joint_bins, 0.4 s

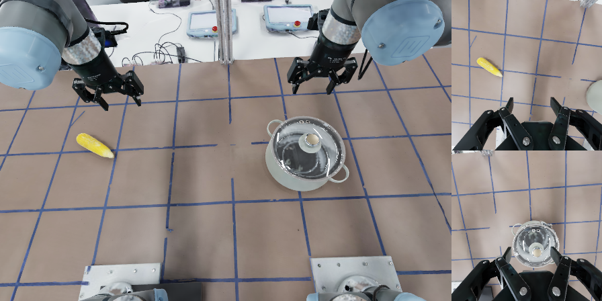R joints 91 -84 85 -92 -89 4, 542 -228 319, -1 2 -100, -6 -100 -2, 84. L joints -85 -93 -88 -89 91 -2, 526 288 321, -1 1 -100, 13 -99 -1, 85. Camera 160 -6 785, 42 3 -91, -3 -100 -5

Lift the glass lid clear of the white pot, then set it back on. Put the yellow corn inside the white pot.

123 109 171 103 125 123 253 159 116 101 166 126 86 255
